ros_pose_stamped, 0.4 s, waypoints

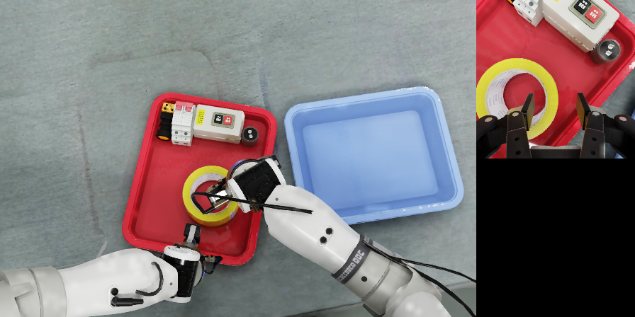R 446 0 81, 32 13 -94, 34 -94 -1, 52. L 327 106 28, 24 -10 -97, 89 -38 25, 18. Camera 191 43 1159, 26 -5 -96, -19 -98 0
right_pose: {position: {x: 0.4463, y: 0.0004, z: 0.0808}, orientation: {x: -0.971, y: -0.167, z: -0.169, w: 0.036}}
right_gripper: {position: 0.0518}
left_pose: {position: {x: 0.3268, y: 0.1056, z: 0.0279}, orientation: {x: 0.827, y: 0.547, z: 0.072, w: 0.107}}
left_gripper: {position: 0.0176}

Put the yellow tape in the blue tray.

right_pose: {position: {x: 0.4472, y: 0.0095, z: 0.0360}, orientation: {x: -0.970, y: -0.169, z: -0.169, w: 0.032}}
right_gripper: {position: 0.0520}
left_pose: {position: {x: 0.3266, y: 0.1055, z: 0.0279}, orientation: {x: 0.828, y: 0.547, z: 0.071, w: 0.106}}
left_gripper: {position: 0.0000}
